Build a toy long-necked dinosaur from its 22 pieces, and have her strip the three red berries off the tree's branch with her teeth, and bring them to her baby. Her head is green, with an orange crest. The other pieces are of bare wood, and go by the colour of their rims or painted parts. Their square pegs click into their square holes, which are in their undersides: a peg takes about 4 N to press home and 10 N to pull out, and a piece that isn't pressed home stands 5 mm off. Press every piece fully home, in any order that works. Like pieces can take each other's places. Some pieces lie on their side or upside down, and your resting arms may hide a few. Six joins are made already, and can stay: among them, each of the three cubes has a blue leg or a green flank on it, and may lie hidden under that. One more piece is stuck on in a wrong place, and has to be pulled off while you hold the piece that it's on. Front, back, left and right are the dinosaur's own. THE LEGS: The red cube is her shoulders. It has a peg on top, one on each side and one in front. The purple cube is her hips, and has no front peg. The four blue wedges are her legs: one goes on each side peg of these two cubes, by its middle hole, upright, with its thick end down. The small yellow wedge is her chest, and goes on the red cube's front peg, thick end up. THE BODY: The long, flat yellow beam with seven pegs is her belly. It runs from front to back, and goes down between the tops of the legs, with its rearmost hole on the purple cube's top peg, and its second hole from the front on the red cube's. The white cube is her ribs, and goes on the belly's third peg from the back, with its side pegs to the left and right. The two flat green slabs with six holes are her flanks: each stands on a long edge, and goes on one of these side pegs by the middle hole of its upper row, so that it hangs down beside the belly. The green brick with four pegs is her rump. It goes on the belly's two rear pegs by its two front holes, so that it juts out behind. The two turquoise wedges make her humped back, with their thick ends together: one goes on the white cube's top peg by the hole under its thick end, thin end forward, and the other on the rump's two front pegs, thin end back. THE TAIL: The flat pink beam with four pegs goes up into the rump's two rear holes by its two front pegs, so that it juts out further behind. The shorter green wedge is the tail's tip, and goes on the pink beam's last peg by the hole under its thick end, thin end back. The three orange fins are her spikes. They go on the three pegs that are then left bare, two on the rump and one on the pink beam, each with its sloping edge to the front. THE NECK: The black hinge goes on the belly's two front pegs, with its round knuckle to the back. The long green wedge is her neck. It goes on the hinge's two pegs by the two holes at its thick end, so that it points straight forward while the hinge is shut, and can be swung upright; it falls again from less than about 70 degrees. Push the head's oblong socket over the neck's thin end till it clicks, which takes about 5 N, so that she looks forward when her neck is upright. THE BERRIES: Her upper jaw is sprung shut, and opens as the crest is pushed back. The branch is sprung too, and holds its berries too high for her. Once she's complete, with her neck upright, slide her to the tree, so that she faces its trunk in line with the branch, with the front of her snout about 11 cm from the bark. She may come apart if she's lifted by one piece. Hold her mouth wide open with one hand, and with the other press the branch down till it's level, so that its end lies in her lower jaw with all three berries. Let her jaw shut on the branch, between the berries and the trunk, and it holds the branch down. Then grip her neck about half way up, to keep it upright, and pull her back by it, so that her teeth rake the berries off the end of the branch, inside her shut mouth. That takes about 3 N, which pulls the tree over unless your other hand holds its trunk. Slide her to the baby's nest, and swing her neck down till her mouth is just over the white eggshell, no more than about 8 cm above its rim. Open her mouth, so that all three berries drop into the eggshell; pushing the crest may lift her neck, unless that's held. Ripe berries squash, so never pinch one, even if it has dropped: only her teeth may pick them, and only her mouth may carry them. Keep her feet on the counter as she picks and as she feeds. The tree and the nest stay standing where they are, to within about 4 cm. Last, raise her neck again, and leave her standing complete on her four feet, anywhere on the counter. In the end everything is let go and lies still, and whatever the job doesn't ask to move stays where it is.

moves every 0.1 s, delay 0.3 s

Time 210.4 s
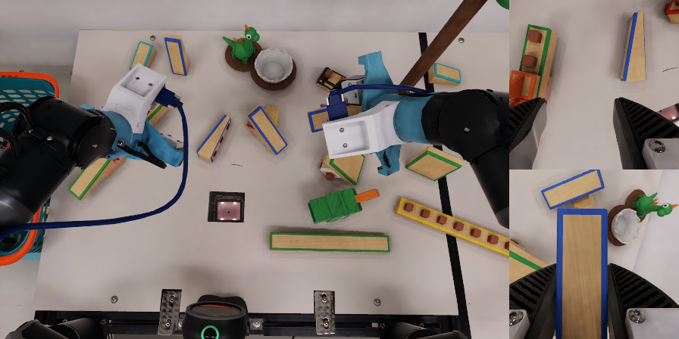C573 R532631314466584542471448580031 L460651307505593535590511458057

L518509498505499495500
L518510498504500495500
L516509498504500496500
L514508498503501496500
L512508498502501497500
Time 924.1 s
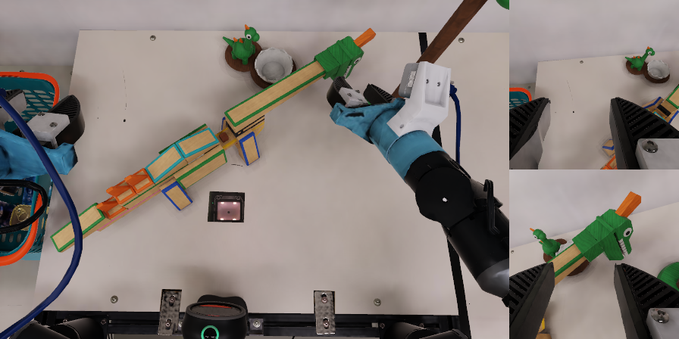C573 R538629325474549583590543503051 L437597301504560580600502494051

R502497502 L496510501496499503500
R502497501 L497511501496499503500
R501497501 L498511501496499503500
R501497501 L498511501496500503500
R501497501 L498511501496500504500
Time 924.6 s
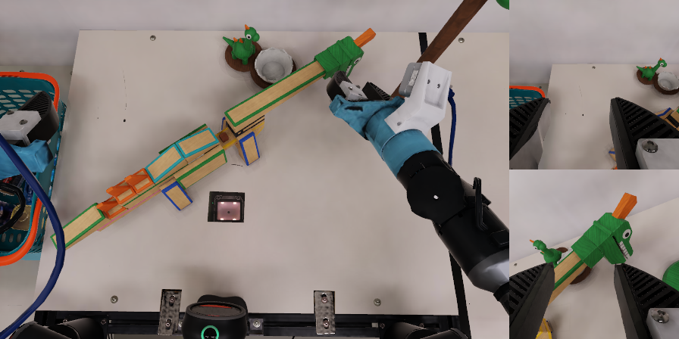C573 R538629326476547585588547499051 L434596300500558581600501499051

R502497501 L498511501495500504500
R502497502 L498511501495500503500
R502497502 L498512501495500504500
R502497501 L498511501496500504500
R502497501 L499511501496500503500
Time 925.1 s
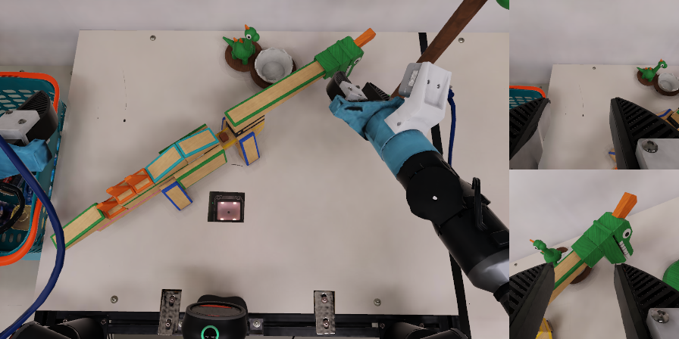C573 R538629326476547585588547499051 L433595300500558581600501500051

R502497502 L499511501495500503500
R502497502 L499508501497500503500
R502497501 L500503500499500501500
R502497502 L500500500500500500500
R502497502 L500502501
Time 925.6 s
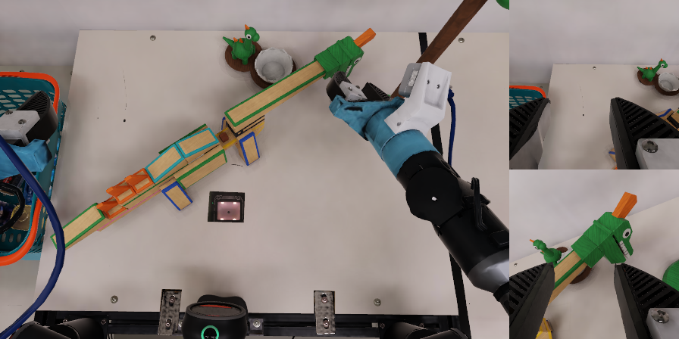C573 R538629326476547585588547499051 L433595300500558581600501500051

R502497502 L500504502
R502497502 L500506503
R502497502 L500506503498500502500
R502496502 L500506503498500502500
R502496501 L501507503498500502500
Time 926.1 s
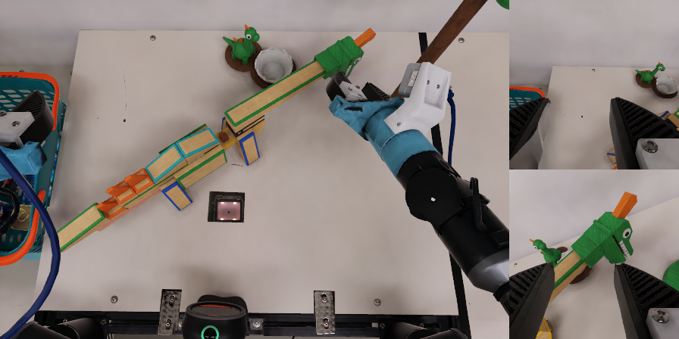C573 R538629326476547585588547499050 L433594299500557582600499500051

R502497501 L500507504498501503500
R502497502 L500507504497501503500
R502496502 L500507503497501503500
R502496502 L500507503497501503500
R502497501 L500507503497500503500
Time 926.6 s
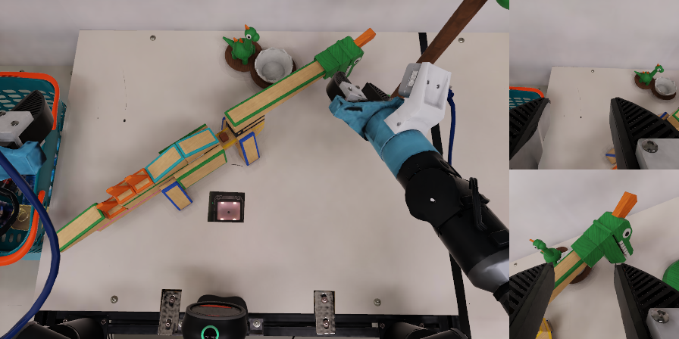C573 R538629326476548585588547499050 L433594299501556583600498501051

R502496501 L500507503497500503500
R502496502 L500508503497500503500
R502496502 L500508503497500503500
R502496502 L500508503497500503500
R501497501 L499508503497501503500
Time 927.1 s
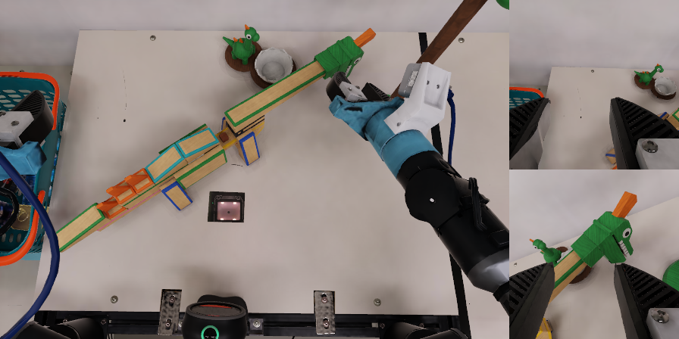C573 R538629326476548585588547499050 L433593299501556583600498501051

R500499500500500500500 L499508503497501503500
R500500500 L500508503497501503500
L501508503497501503500
L500507503497500503500
L500507504497500503500
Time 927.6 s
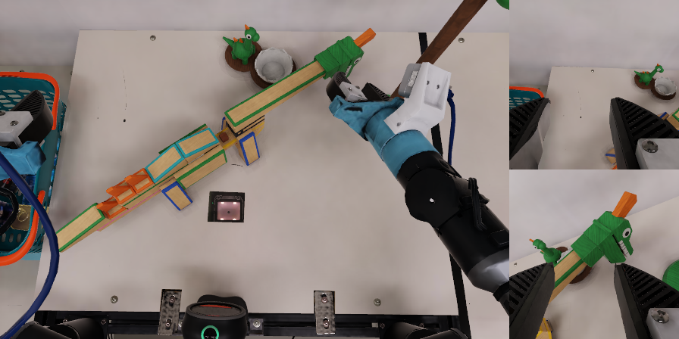C573 R538629326476548585588547499050 L433594299501557582600498501051

L500507503497501503500
L500507503497501503500
L500507503497500503500
L500507504497500503500
L499507504497500503500
L499507503497500503500
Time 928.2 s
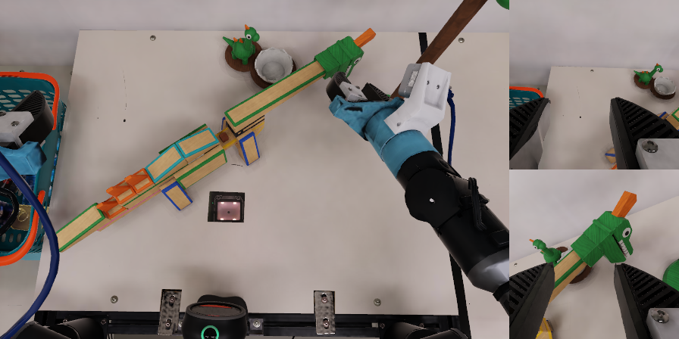C573 R538630326476548585588547499050 L434594299501557582600498500051

L499507503497500503500
L499507504497500503500
L499507504497500503500
L499507503497500503500
L499507503497500503500
R490488502503502502500 L496511504496500505500
R483480504506503504500 L493515503494499506500
R484480504505505504500 L494514503494499506500
R489481504504506503500 L495515503494499505500
R486476506505507504500 L496515503494499505500
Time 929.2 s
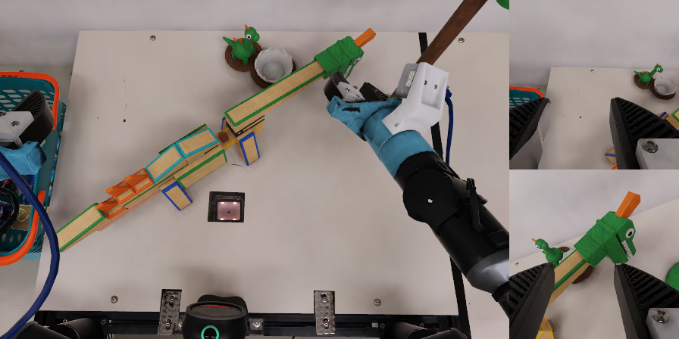C573 R534627326475544586587549501050 L433594299500557582600498501051

R480470507508508506500 L496514503495499505500
R476466507509508508500 L497514503495499505500
R475464506510509511500 L498514503494500504500
R475463506511510513500 L499515503494500504500
R481470504509508512500 L499515503494500504500
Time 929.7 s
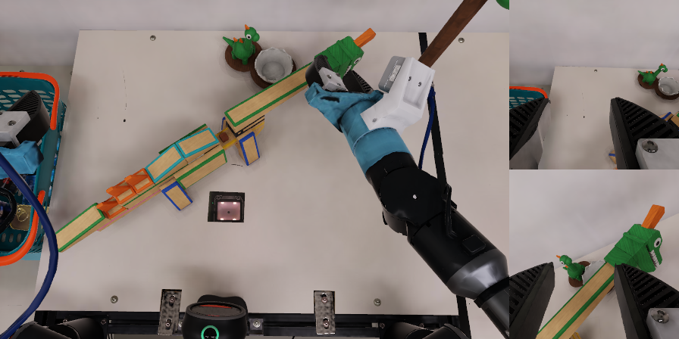C573 R526617327481534592583556497050 L432594299498556583600500502051

R481470504510508513500 L499515503494500504500
R478468503511508515500 L498515503494500504500
R478468502512509517500 L498515503494500504500
R480470501513508519500 L498515503494500504500
R485478500513506520500 L499514503494500504500
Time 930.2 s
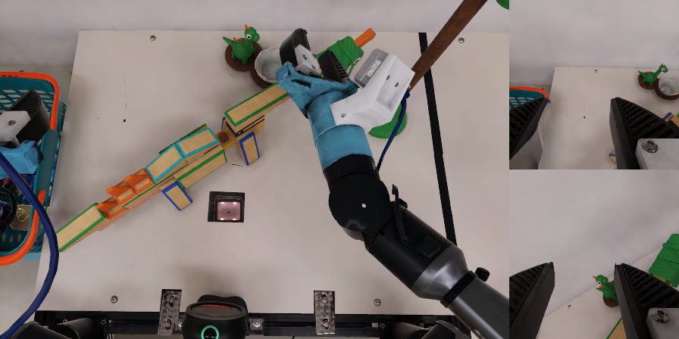C573 R517607329487520597572569496050 L432594299499557582600499502051

R488485499513505520500 L499514503494500504500
R493499498512501521500 L499514503494500504500
R498512496510497521500 L499514503495500504500
R504527496505493518500 L499514503495500504500
R508535497501491515500 L499514503494500504500
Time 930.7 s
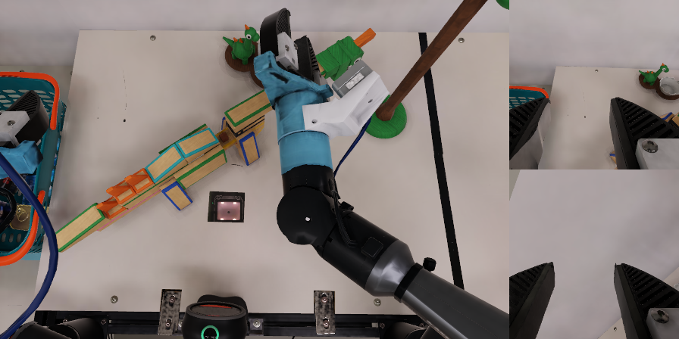C573 R510600328492501600551586503050 L432594299498557582600500502051

R511536499499491513500 L500514503494500504500
R513536499496490511500 L499514503495500504500
R514537499494490509500 L499513503495500504500
R514538499492490508500 L499514504495500504500
R514540499490490507500 L499514504495500504500
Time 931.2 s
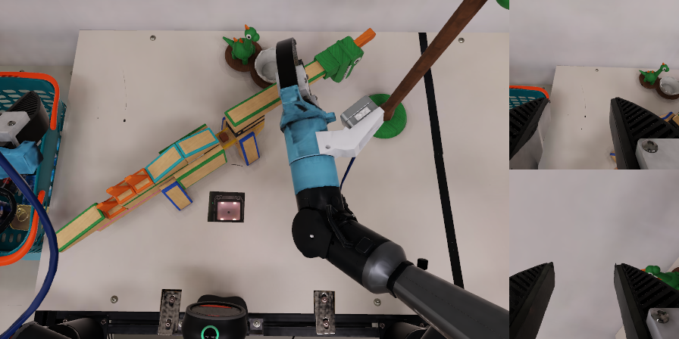C573 R513614326482497598530595509050 L432594299498557582600500502051

R513539500489490506500 L499514504495500504500
R512536500489491505500 L499513504495500504500
R508526500491494504500 L499513503495500504500
R507522499492495503500 L499511502495500503500
R507519500493497503500 L499510502496500503500
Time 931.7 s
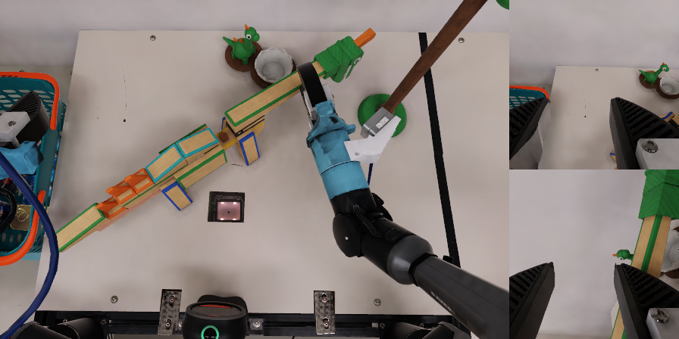C573 R520629326469506595519598500050 L432594299498557582600500502051

R508519500493497502500 L499510502496500503500
R507517500494498502500 L499510502496500503500
R507515500494498501500 L499510502496500503500
R507513500495498501500 L499509502496500503500
R507512500495499501500 L499509502496500503500
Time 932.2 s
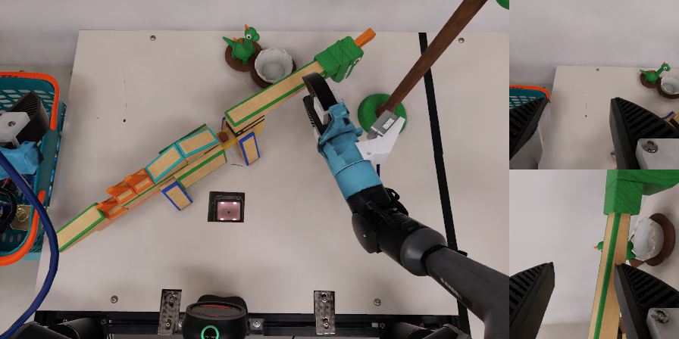C573 R522636326463512592514599493050 L432594299498557582600500502051

R506513500495499500500 L499509501496501503500
R506513500496499500500 L499509501496500503500
R506510500497500500500 L500509502496500503500
R505506500 L499509502496500502500
R504503501 L499509502496500502500
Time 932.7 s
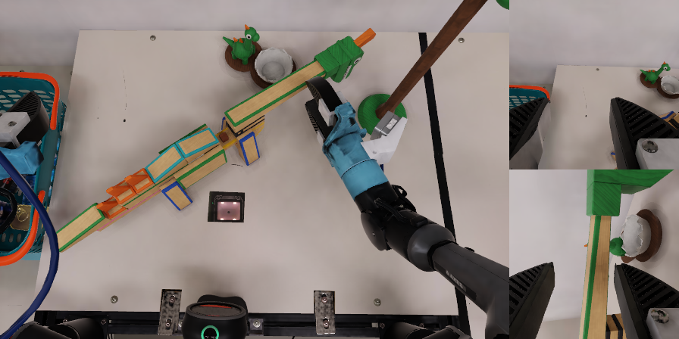C573 R524639326460516590513598488050 L432594299498557582600501502051

R503502501 L499509502497500502500
R504502501 L500509502497500502500
R503501501 L500509502496500502500
R503501501 L500508502496501502500
R503501501 L500508502497501502500
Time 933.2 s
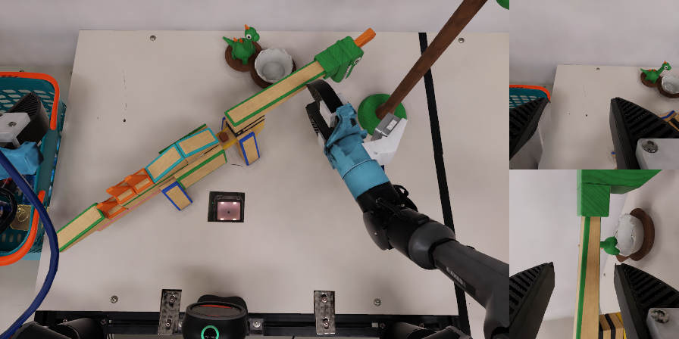C573 R524641326460517590512598487050 L431595299498558582600501502051

R503502501 L501507502497501502500
R503501501 L500507502497500502500
R503501501 L500507502497500502500
R503501501 L501507502497500502500
R503501501 L501507503497500503500
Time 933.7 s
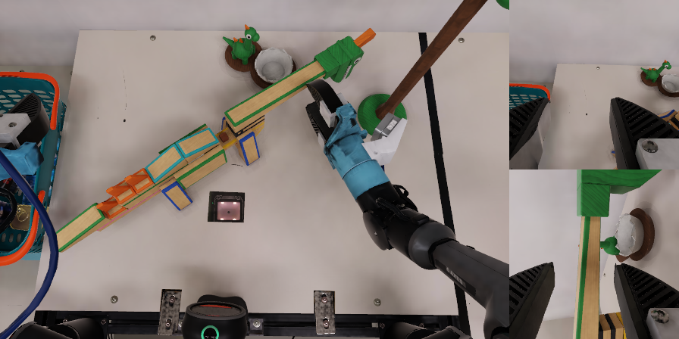C573 R524641326460517590512598487050 L431595299498558581600501502051

R503501501 L500507502497500502500
R503501501 L499508502497500502500
R502501501 L499508502497500502500
L500508502497500502500
L500508502496500502500
L500509503496500502500
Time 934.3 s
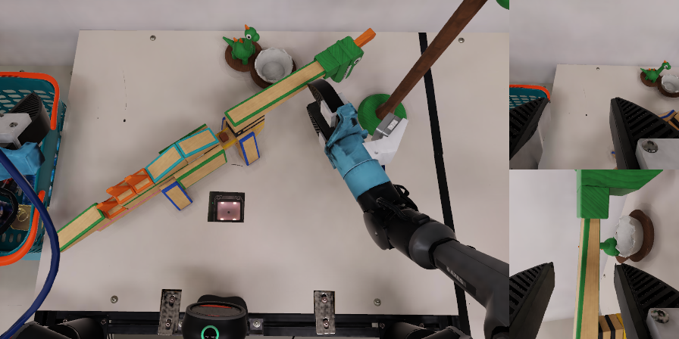C573 R525641326460517590512598486050 L432595299498558582600501502051

L499508502497500502500
L499508502497500502500
L500508502497500502500
L500508502497500502500
L500508502496500502500
L500509503496500502500
L499508502497500502500
L499507502497500502500
L500508502497500502500
L500508502497500502500
L500508502497500502500
L500509503496500502500
L500506502497500502500
L500502500499500501500
L500499499500500500500
hold
L500503501
L500503501
L500503502
L500502501
L500503501
L500503502
L500502502
L500502501
L500503501
L500503502
L500502502
L500502501
L500503501
R495502514 L500503501
R490505527 L500503502
R490504525 L500502502
R490504524 L500502501
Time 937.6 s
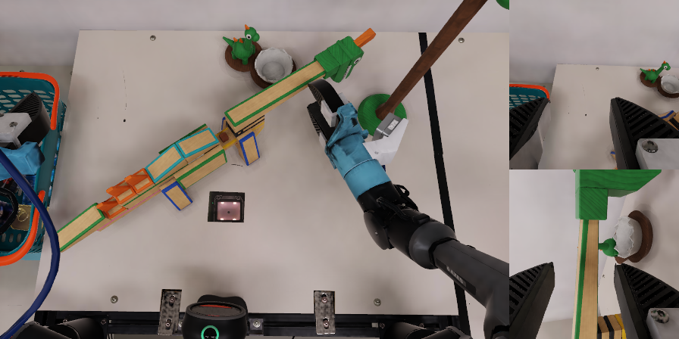C573 R525641327460518590513598486050 L432595299498558582600500502051

R489504524 L500502501
R492500517500499500485 L500503502
R495495507500499500485 L500502501
R497490500502500498492 L500502501
R497487499504500495500 L500503502
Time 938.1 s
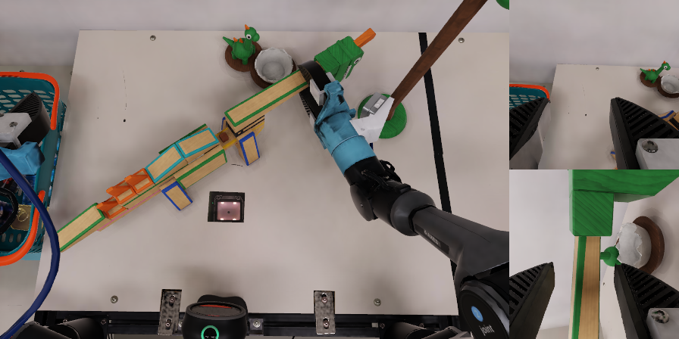C573 R521643338461518590513598486044 L432595299498558582600500502051

R496482498507499493500 L500503501
R495479498508499493500 L500502501
R493474496509499490500 L500503502
R491468495512499488500 L500503502
R489461494514498486500 L500503501
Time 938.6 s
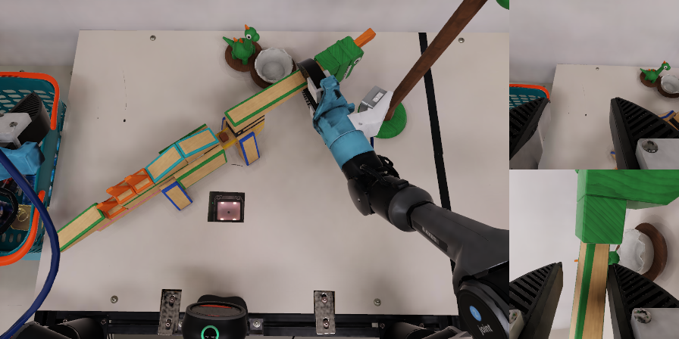C573 R521642338463519591522597489036 L432595299498558582600500502051

R487458494515497486500 L500502501
R485458492515496485500 L500503502
R483459491515496485500 L500503501
R482459490515495486500 L500502501
R480460489514493486500 L500503502
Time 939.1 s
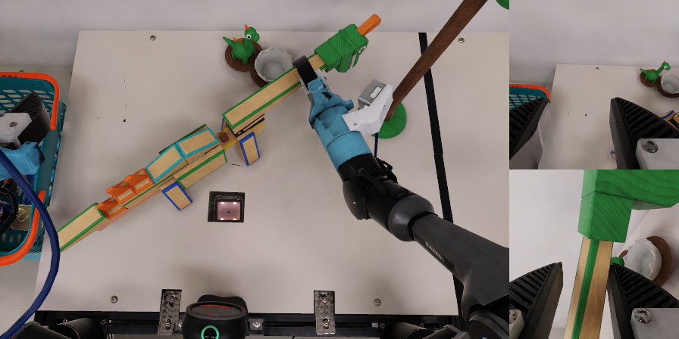C573 R519635337465516592541591499036 L432595299498558582600500502051

R479462488514492486500 L500503501
R478463487514490486500 L500503501
R476465485514489485500 L500502502
R475466484514489485500 L500502502
R474467483515489485500 L500503501
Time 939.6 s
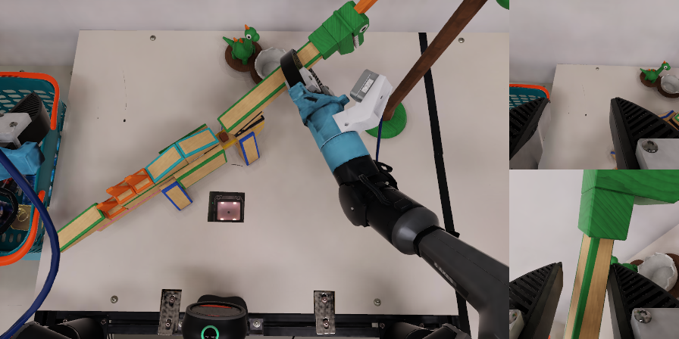C573 R515626334461512591559580515036 L432595299498558582600500502051

R473469482516489485500 L500503501
R473471481516489485495 L500503501
R472473480516488486495 L500503502
R472475479516489486500 L500503502
R472476479516490485500 L500502501
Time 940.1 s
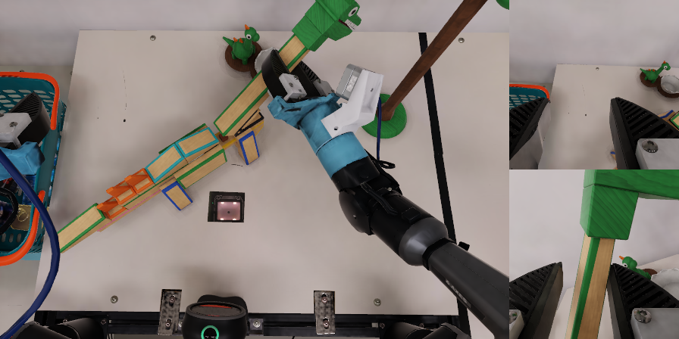C573 R507618328451507587572559536033 L432595299498558582600500502051

R472478479516492485500 L500502501
R472479479516493485500 L500502501
R473482479515495486500 L500502501
R475484480515496486500 L500502501
R477486481513497487500 L500502501
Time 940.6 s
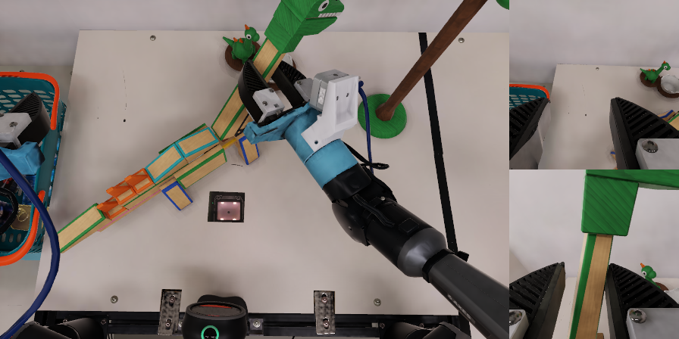C573 R497613322443504582578534553032 L432595299498558582600500502051

R480487484512498489500 L500502501
R483488486510499491500 L500502501
R487489488509499493500 L500502501
R489489491508499495500 L500502501
R491489493506499497500
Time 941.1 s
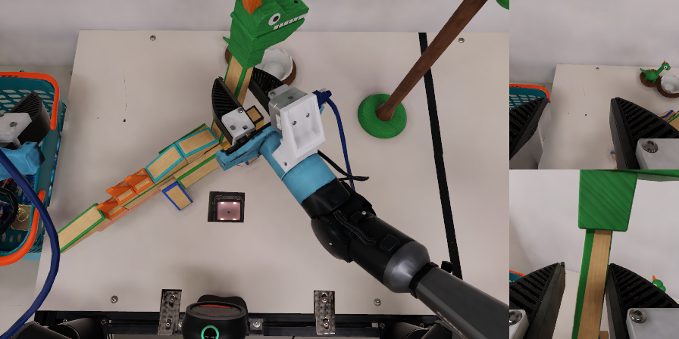C573 R489612316441504580580511559032 L432595299498558582600500502051

R491490493506500498500
R491491493506500497500
R491492493506500497500
R492492494505499499500
R494492495503499500500
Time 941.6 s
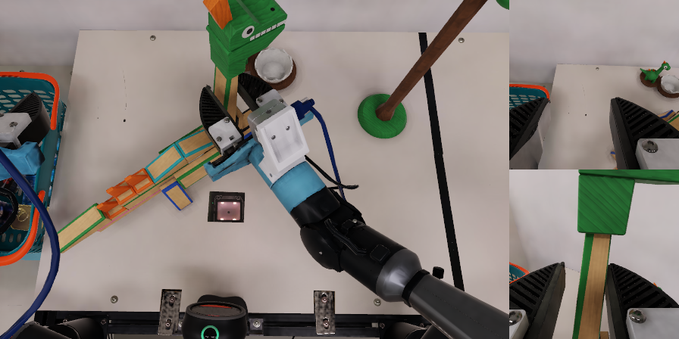C573 R486612314441504580581501559032 L432595299498558582600500502051

R496492497
R496493497
R497493497
R497494497
R497494497
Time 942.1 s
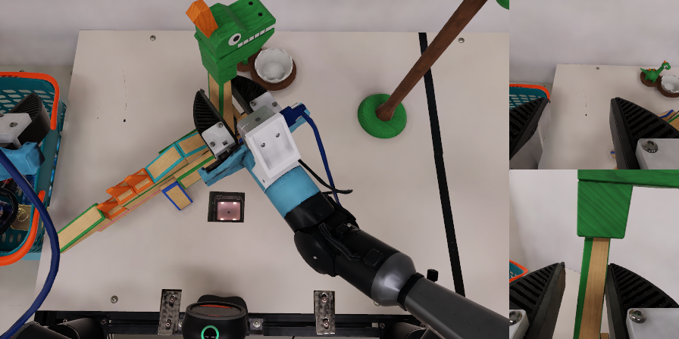C573 R485611313441504580580497559032 L432595299498558582600500502051

R497494497
R497494497
R497494497
R497494497
R498494498
R499495499
R500495500
R500496500
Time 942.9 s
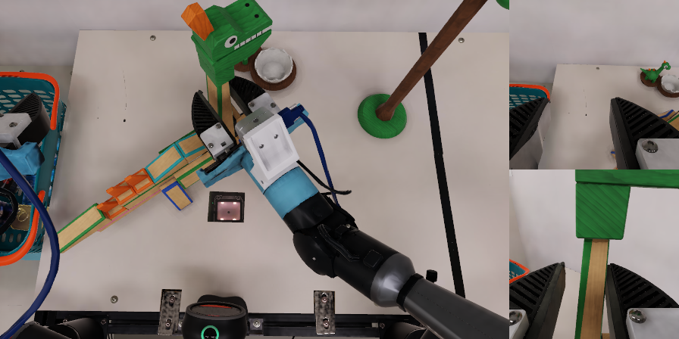C573 R484611312440503580580497560032 L432595299498558582600500502051

R500496500
R500497500
R500497500
R500497500
R500497500
R500497500
R500497500
R500497500
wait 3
R502499501500500501512 L507502500498506501534
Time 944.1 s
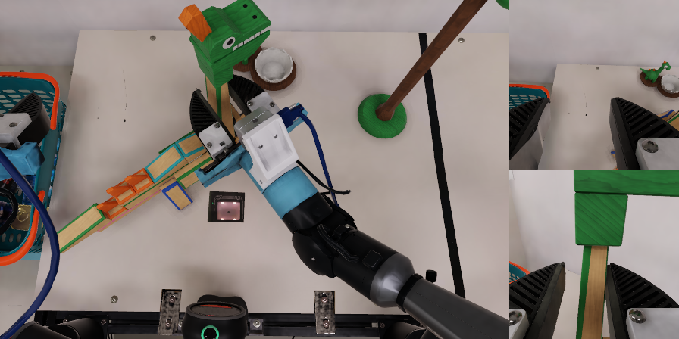C573 R484610312440502580580497560032 L432595299498558582600500502051

R504499502500500501512 L515504500496511502534
R511499491500500501507 L523508499494517503521
R517500480 L529514498493520504500
R522498469499499500500 L529520497492522504500
R523496464497498500500 L528523497492521504500
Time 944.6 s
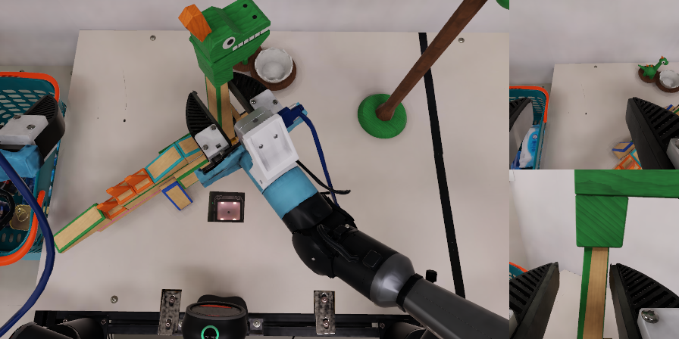C573 R484610312440502580580498560043 L434595299503560580600503493084

R517497474497498500500 L521518497494516502500
R507494482491494498500 L522524497493516502500
R499490487486489497500 L523532496492518503500
R505491491482490494500 L526539496491520504500
R514494495481494491500 L527543496491520504500
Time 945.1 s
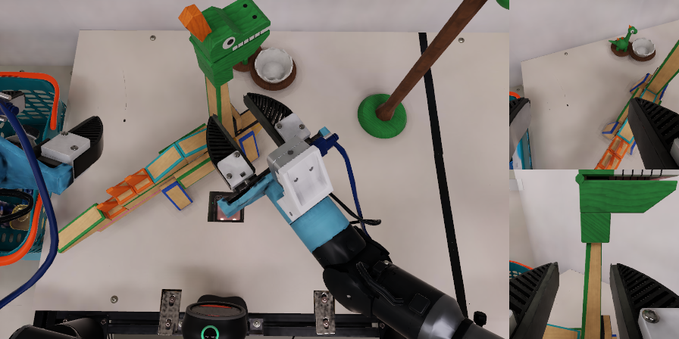C573 R492605301437502578578501563043 L444603298519568571594507467085

R516501498485497490500 L522534497493515502500
R526504502487502489500 L521533498494514502500
R535505505487506489500 L523534500495514502500
R537504505488507490500 L523533501495514501500
R538503503490509491500 L525535502495514501500
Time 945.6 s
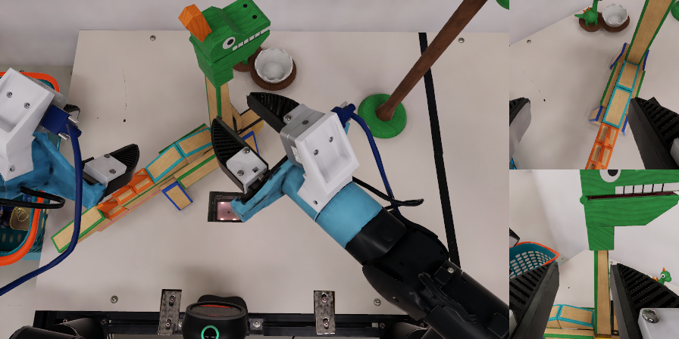C573 R495600299432523570573509568043 L452617297530577557583508445085

R539503502491510491500 L526536503496513501500
R543502503491512491500 L527537503496513501500
R546501503492514492500 L527538504496513501500
R547500502492515493500 L528538505495513501500
R548500502492515493500 L528537505496512501500
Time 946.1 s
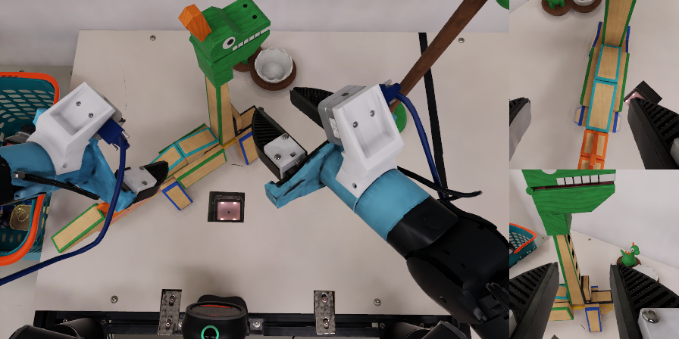C573 R509599301445539574582508557043 L460632297537582543570506429085

R549499500493516494500 L519524502497508500500
R550499498494516494500 L511512500499503500500
R547499497494516495500 L505504499
R548498495494517495500 L504501499
R547497494495517496500 L503502499
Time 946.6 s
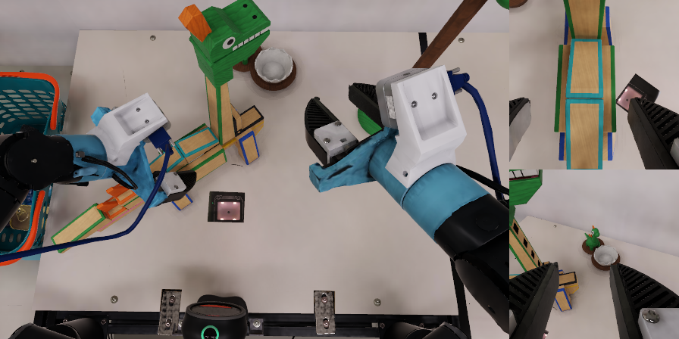C573 R527597302463549579592505540043 L468644298540585533558504419085

R544497493495516497500 L502502499
R533499494496512497500 L502502499
R528500494497510497500 L502502499
R526500495497510498500 L502502499
R525500495498510498500 L502502499
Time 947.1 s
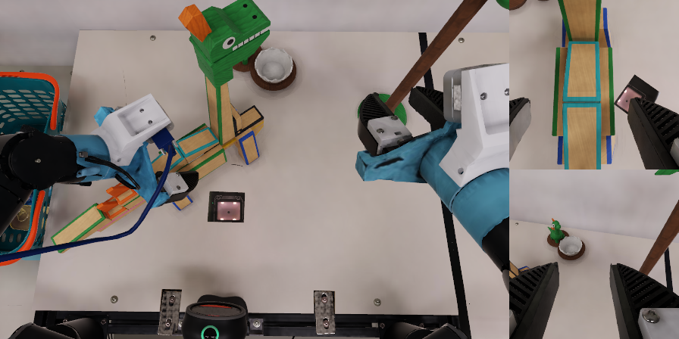C573 R542595301481555581598503521043 L468644299541585533558504419085

R523500495498509498500 L502502499
R520501495498507498500 L501502499
R518501495498506498500 L501502499
R517501495498506498500
R516500495498506498500
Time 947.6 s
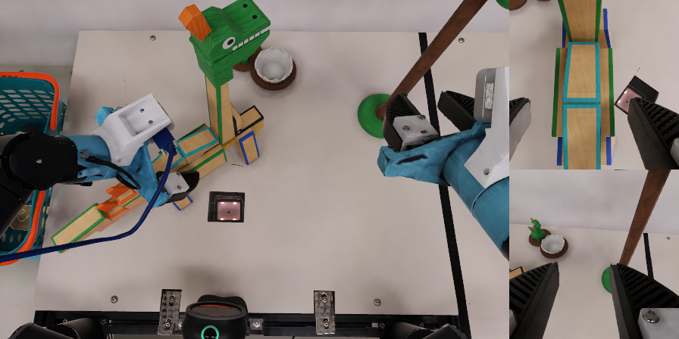C573 R548594300490557582599501511043 L469644299541585534558504419085

R517500496498506499500
R514501496498505499500
R511502497499504499500
R507502496499503499500
R507502497
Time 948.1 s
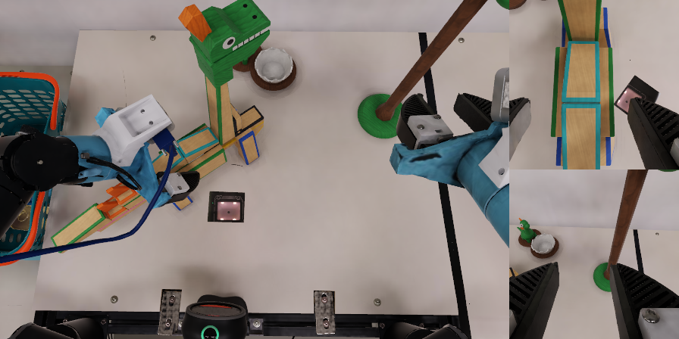C573 R552594299495557582600500506043 L469645298540585534559504419085

R507503497
R506504497
R505504497
R505503497
R505504497
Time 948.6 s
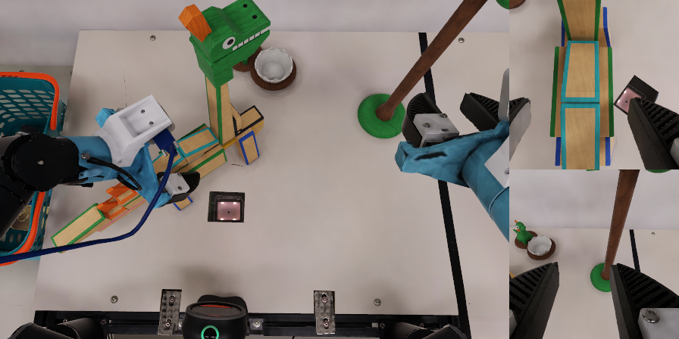C573 R553593299496557582600500505043 L469645298541585533559504419085

R505504497
R506504497
R505504497
R505504497
R505504497
R505504497
R505504497
R505504497
R505504497
R505504497
R505503497
R503503498
R502502499
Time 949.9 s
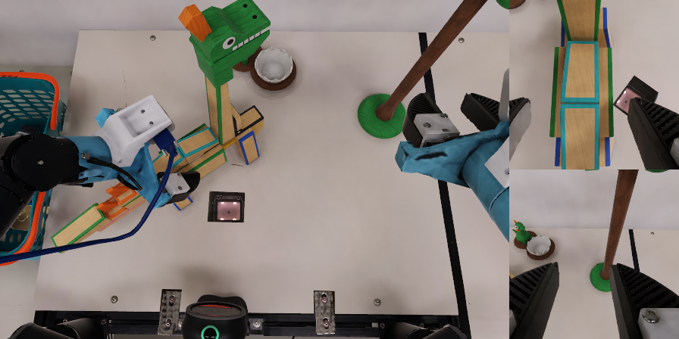C573 R554594299497557582600500504043 L469645298541585533559504419085

R501502499
R501502499
R501502499
R501502499
R501502500
R501502500 L505507503
R501502500 L509514506
R501502499 L511517507
R500502499 L509516507501500499500
R500502500 L506510505
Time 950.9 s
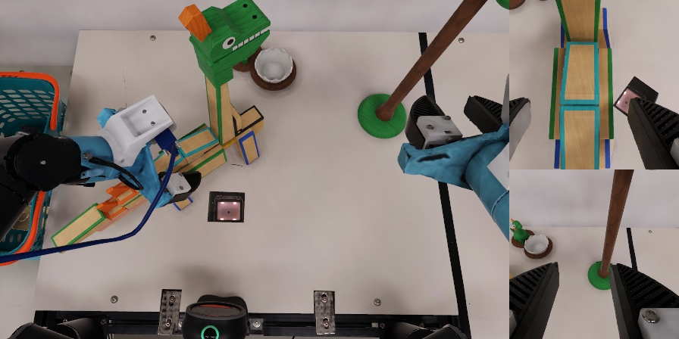C573 R554594298497558582600500503043 L471647299541585533559503419085

R500502500 L505508505
R501502500 L505506504
R501503500 L505507504
R501502500 L504507503
R500502500 L504507503
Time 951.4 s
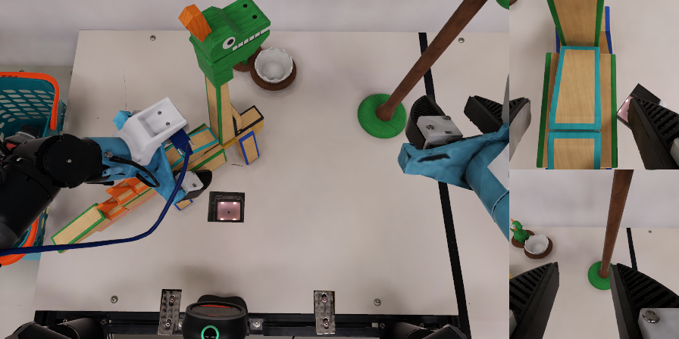C573 R554594298497557582600500503043 L473652301541584534560503420085

R500502500 L504507503
R500502500 L503505502
R500502500 L501503501
R500502500
R500502500 L500500500500501501460
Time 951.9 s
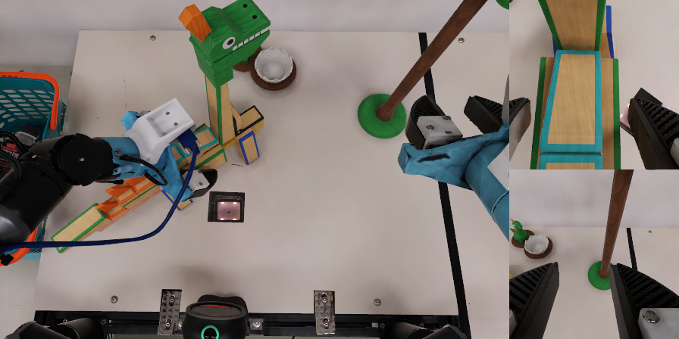C573 R554594298497557582600500503043 L475654302541584534560503420085

R500502500 L500500500500501501460
R500502500 L500500500500501500460
R500502500 L500500500500502501460
L500500500501502501460
L500500500500501500460
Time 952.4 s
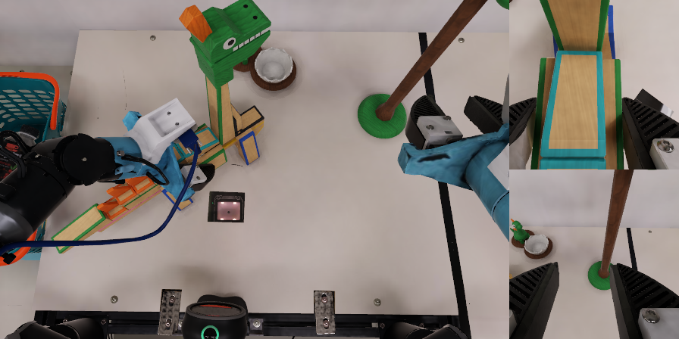C573 R554594298497558582600500503043 L475655303541584534560503420064

L500500500
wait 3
L500497500
L500494500
L505491503501503500490
L510488505502504499490
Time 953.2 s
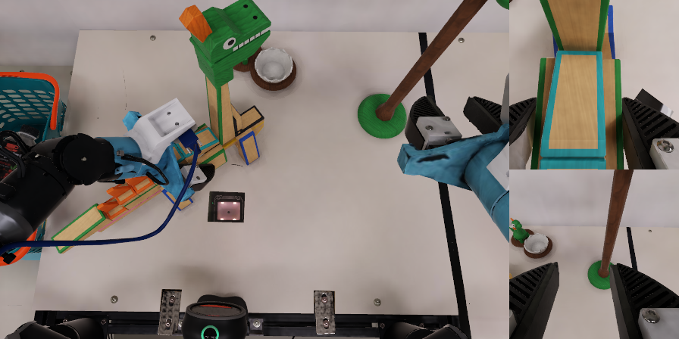C573 R554594298497558582600500503043 L475655303542584534560503420064

L515489507502507499490
L519490508503508499490
L523490509503510499490
L526490510502510499490
L529490510502512499490
